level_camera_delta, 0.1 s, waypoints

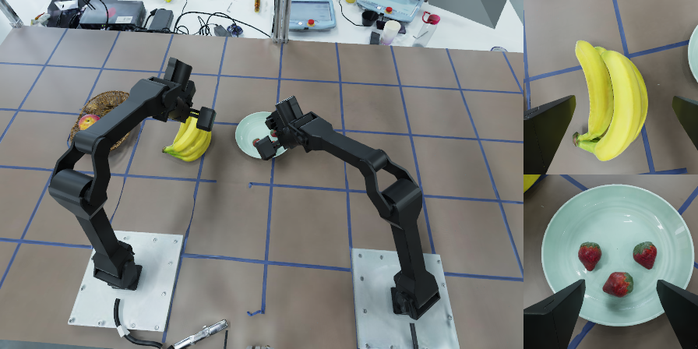R 51 779 549, -34 80 49, 82 0 57, 64. L -217 696 571, 4 87 48, 96 10 -27, 86. Camera 853, 1 88 47, 100 -1 0

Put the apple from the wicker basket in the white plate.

R508497501500500500501 L499500500500501501499
